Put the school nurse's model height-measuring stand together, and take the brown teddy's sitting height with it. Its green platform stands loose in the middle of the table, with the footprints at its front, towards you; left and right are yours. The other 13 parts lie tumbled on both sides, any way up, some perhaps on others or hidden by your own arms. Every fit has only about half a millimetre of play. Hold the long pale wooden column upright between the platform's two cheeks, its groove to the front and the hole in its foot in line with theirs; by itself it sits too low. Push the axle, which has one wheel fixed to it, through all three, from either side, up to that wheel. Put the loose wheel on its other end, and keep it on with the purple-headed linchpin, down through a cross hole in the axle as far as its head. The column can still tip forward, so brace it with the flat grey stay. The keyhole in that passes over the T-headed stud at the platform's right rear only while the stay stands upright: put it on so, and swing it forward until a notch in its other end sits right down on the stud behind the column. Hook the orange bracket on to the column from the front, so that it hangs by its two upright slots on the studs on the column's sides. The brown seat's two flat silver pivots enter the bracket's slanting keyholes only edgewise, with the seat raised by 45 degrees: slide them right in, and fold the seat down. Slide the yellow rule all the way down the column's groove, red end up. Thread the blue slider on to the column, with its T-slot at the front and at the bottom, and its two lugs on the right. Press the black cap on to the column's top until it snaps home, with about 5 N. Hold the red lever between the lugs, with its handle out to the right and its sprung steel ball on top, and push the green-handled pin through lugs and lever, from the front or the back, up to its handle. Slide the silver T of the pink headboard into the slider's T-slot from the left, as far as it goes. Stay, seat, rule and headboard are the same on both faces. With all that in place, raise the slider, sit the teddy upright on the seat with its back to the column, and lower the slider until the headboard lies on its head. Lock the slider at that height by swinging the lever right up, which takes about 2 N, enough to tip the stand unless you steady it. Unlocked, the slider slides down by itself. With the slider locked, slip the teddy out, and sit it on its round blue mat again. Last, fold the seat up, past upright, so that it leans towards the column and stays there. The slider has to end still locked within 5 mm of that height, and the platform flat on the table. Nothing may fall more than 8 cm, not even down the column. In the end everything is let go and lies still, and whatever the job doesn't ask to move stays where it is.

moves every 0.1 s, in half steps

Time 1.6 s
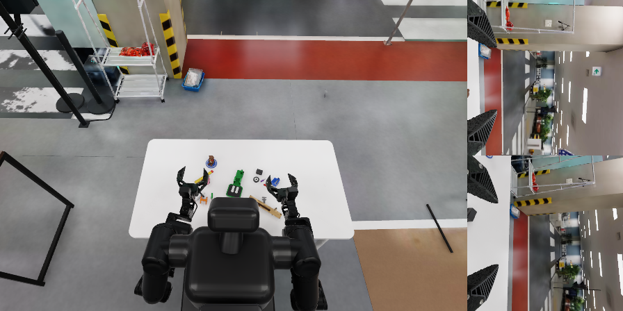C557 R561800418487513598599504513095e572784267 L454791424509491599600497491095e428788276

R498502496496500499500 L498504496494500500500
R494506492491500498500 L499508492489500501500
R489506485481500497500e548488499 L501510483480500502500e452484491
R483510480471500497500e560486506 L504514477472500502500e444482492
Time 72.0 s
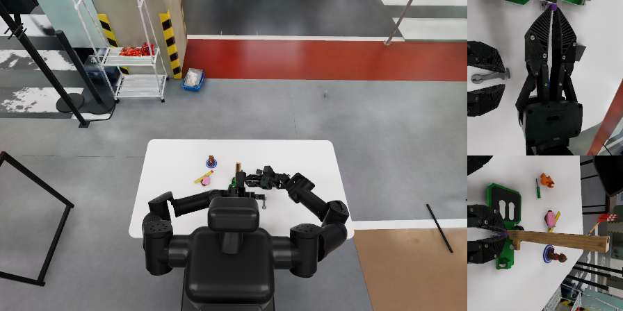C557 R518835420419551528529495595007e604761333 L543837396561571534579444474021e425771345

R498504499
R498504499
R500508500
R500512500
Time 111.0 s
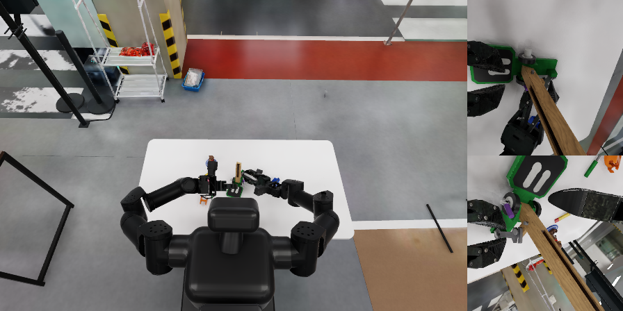C557 R518839435429534561518425563017e596759342 L507835411561571534579444474021e402759343

R509494495 L496502499503506500527
R519490487 L490502497504510501527
R532480493 L481502497507520504521
R537474505 L481498497510530503508
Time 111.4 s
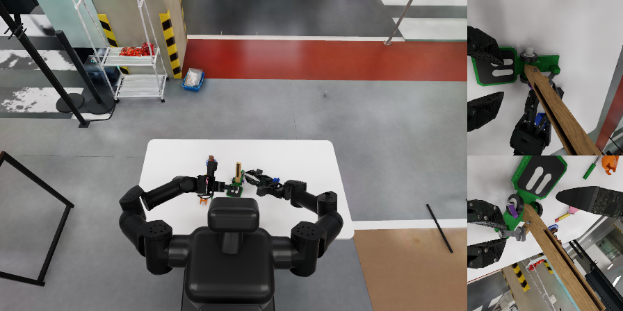C557 R522837434429534561518425563017e599758341 L506835409565570529575446463047e401757344

R528474516 L477498499512532505500
R517480520 L477498499512532505500
R508486515 L477498496512534505500
R505492509 L477496499513534506500
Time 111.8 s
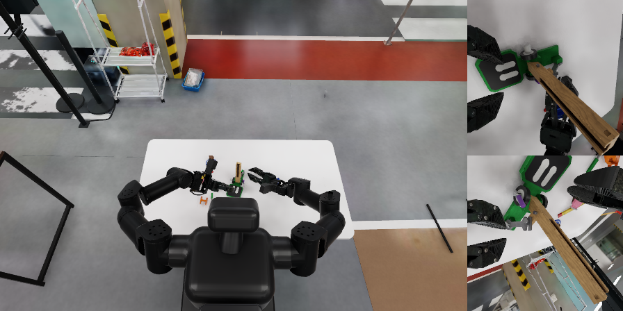C557 R525835436429534561518425563017e601756341 L502834408569570518564452440048e401752347

R499494504 L477496499513536506500
R499494504 L478496498512536505500
R497494503 L478498498512534505500
R499494504 L483498496512534505500
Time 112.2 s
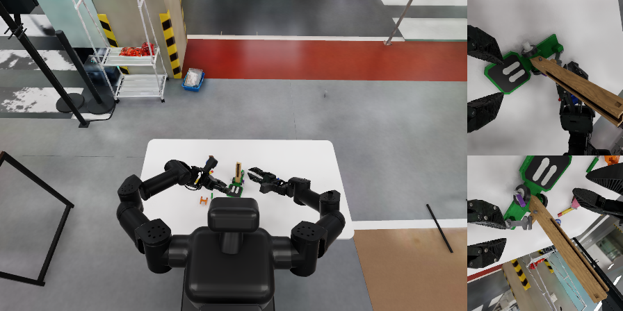C557 R525834436429534561518425563017e601756341 L498834406570571505547460422048e401748350

R499496502 L483496496513536503500
L483496496515536504500
L480498496513534506500
L483496496512534505500e505494507
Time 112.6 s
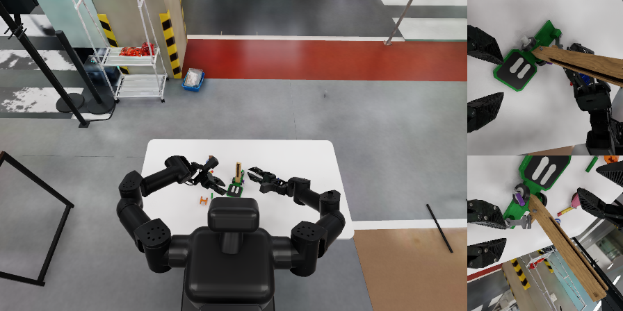C557 R525834436429534561518425563017e601756342 L494833405568573494525469408048e402745352

L481496497513534503500e505496507
L483496496512534502500
L478498495513536503500
L478498498515536504500
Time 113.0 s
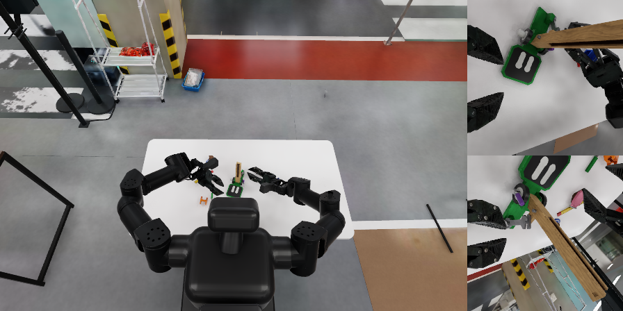C557 R525834436429534561518425563017e601756342 L490833403564575483500478402048e403743354

L480498496512534505500
L481496497512534505500
L478496498513534503500
L480498496513536503500
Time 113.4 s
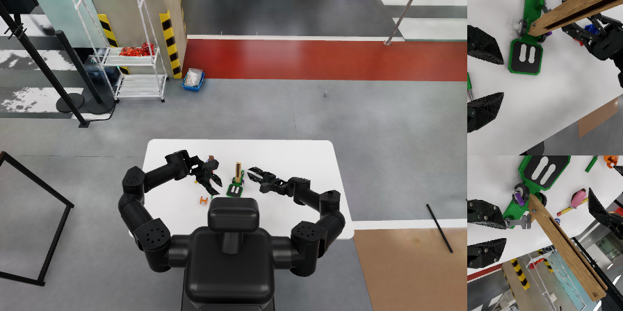C557 R525834436429534561518425563017e601756342 L486832402556579474475486404048e404741356

L480500496512536505500
L481498497512536505500
L478496498513534503500
L478496498513534503500
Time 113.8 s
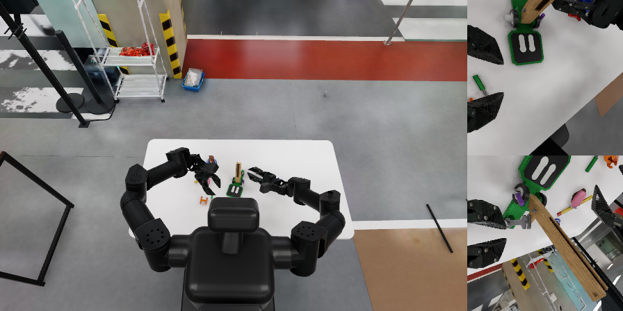C557 R525834436429534561518425563017e601756342 L482832400548582469454493411048e406740357

L480498496513536506500
L481496497513536506500
L480496496513536503500e509504505
L478496498513534503500e507504504
